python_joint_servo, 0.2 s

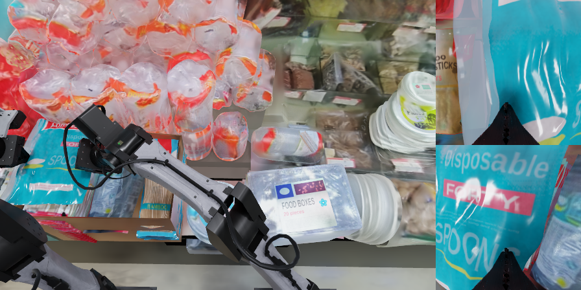R joints 55 134 131 -46 -17 57, 305 295 911, 12 67 -73, 11 -74 -66, 0. L joints 41 108 108 -84 17 42, 307 437 936, 26 -16 -95, -6 -99 15, 0. Camera -8 -20 1587, 48 -1 -88, 1 -100 1
right.servo_j([0.965, 2.337, 2.280, -0.808, -0.289, 0.997])
right.gripper.move(0.000)
left.servo_j([0.724, 1.877, 1.883, -1.471, 0.302, 0.734])
left.gripper.move(0.000)

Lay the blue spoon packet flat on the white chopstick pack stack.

right.servo_j([0.971, 2.362, 2.255, -0.724, -0.285, 1.002])
left.servo_j([0.748, 1.920, 1.867, -1.519, 0.288, 0.760])
